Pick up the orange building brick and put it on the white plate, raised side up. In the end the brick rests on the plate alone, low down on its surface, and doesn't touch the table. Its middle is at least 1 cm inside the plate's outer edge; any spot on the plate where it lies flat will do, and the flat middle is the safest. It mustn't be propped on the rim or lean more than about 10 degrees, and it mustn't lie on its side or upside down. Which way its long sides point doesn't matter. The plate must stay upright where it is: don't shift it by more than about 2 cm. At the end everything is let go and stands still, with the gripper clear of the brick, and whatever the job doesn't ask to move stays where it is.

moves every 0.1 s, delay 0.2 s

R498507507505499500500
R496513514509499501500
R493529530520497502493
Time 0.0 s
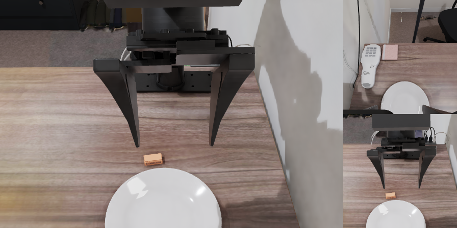C546 R502563303502569428400501498075

R489543544529495503493
R486557555537494503494
R487566560543493503500
R489572563545492503492
R490575565546492503500
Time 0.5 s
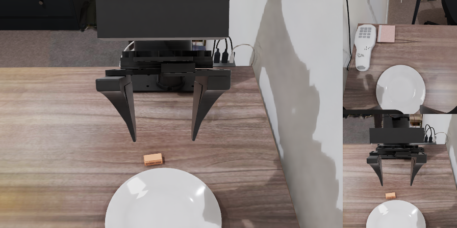C546 R498571312501582443400499496063

R491566558541492502495
R491555549536493502500
R492539536526495502500
R493529528520496502500
R495518521513498502500
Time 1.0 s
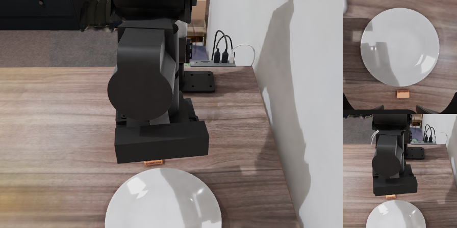C546 R495594329502599487401501487055

R496512517510499501500
R497509515508499501500
R497508514508499501500
R497508514508499501500
R497508514507500500500
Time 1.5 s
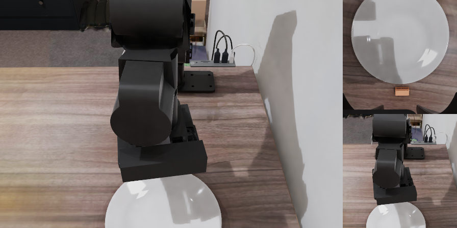C546 R494598331501600495401500485055

R498507513506500500500
R499504509504500500500
R500502503
hold
hold
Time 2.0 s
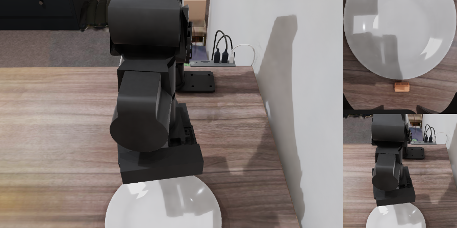C546 R494600335501600501401501485055

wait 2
R500510497
R500517496
R499520494
R499519492
R499515490497500500500
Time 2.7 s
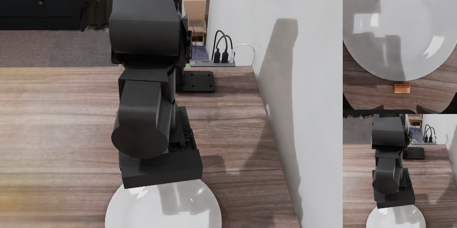C546 R494602336501600503401501485055

R499513490496500500500
R499512491497500500500
R499510492497500500500
R499510493497500500500
R499510494497500500500
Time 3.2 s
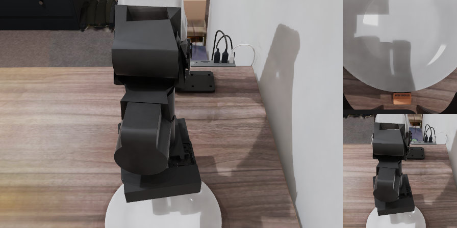C546 R493609335501600504401502485055

R500509494
R500506494
R500503494
R500502494
R500501495
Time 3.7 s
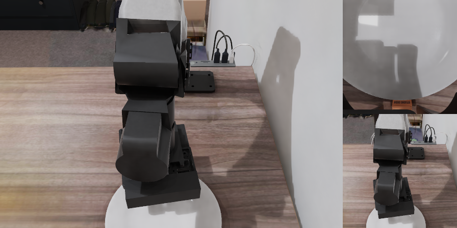C546 R493612335501600504401502484055

R500501496
R500501496
R500501497
R500500498
hold
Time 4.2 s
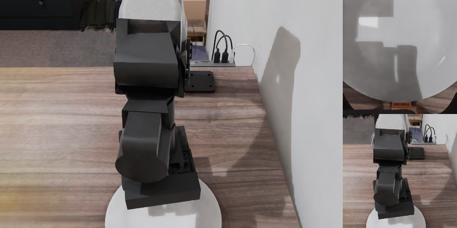C546 R493612334501600502401501484055

hold
hold
R500500500500500500460
R500500500500500500460
R500500500500500500460
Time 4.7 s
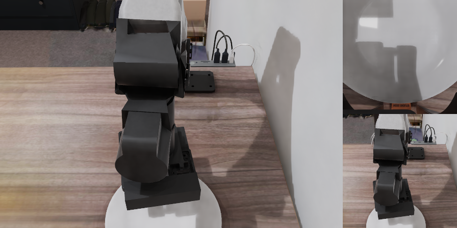C546 R493612334501600501401501484049

R500500500500500500474
R500500500500500500474
R500500500500500500474
R500492500
R500485500
R500473500
R500462498
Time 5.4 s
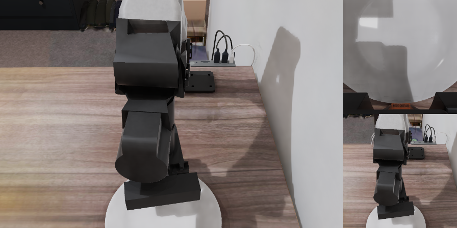C546 R493612334501600502401501484027

R501460488
R503462482
R506473469
R509483459
R513497451
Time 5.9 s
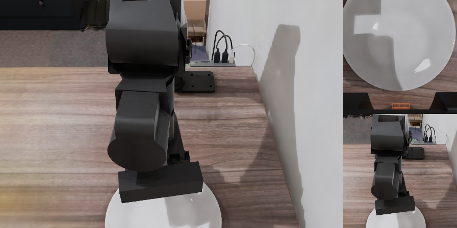C546 R493602329501600500401501484027

R515504449
R513511458
R511515466
R508517480
R506518486
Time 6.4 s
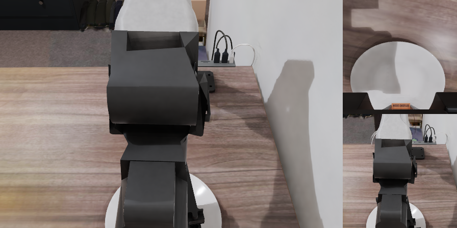C546 R496602310501600501401501484027

R505514490
R505510492
R505507495
R505505498
R505504499
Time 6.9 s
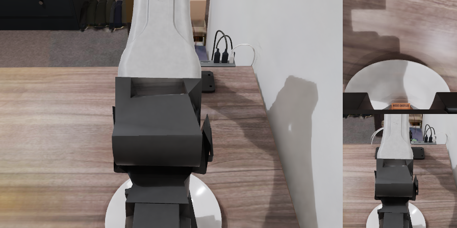C546 R497609306501600502401501485027

R505503499
R505503500
R505502500
R504502500
R502501500
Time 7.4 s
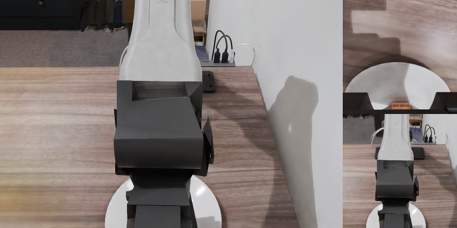C546 R497610305501600501401501485027

hold
hold
hold
R500500500500500500515
R500500500500500500515
R500500500500500500515
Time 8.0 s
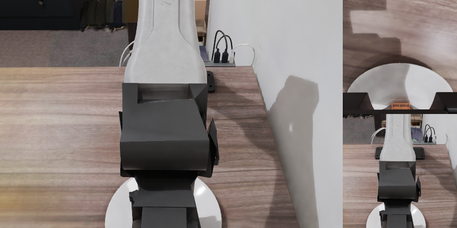C546 R498610305501600501401501485027

hold
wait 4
R500493500500500500508
R500486500500500500508
R500473503500500500515
R500460507499500500510
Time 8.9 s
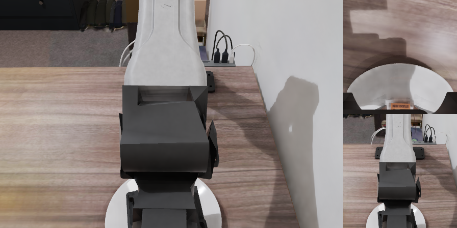C546 R498610305500600502401501485048

R500453516498500500510
R500448524
R500456526
R500468526
R500484521
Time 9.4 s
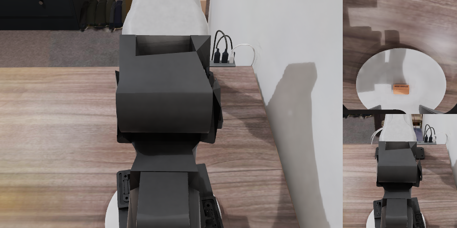C546 R498601308500600501401501485064

R499492514
R499493508
R499493505
R499493505
R499493505
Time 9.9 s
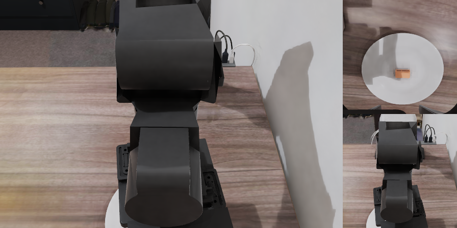C546 R498595313500600502401501485064

R500493504
R500493503
R500496502
hold
hold
hold
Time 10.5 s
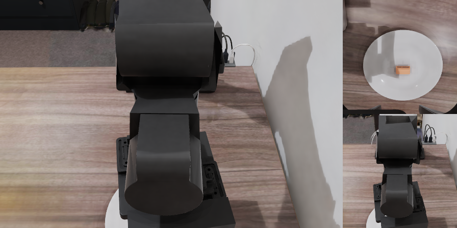C546 R498593314500600501401501485064

hold
hold
hold
hold
hold
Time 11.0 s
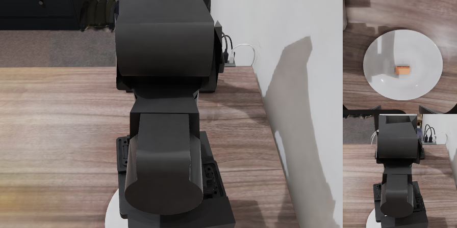C546 R498593315500600501401501485064

hold
hold
hold
hold
hold
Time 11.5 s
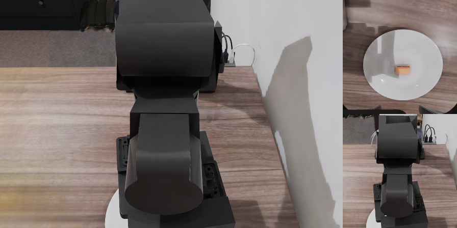C546 R498593315500600501401501485064

hold
hold
hold
hold
hold
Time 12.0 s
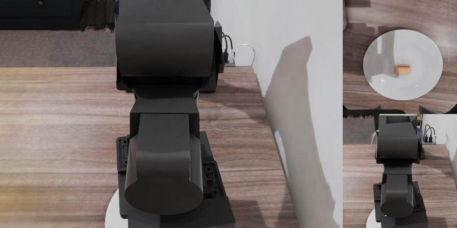C546 R498593315500600501401501485064

done
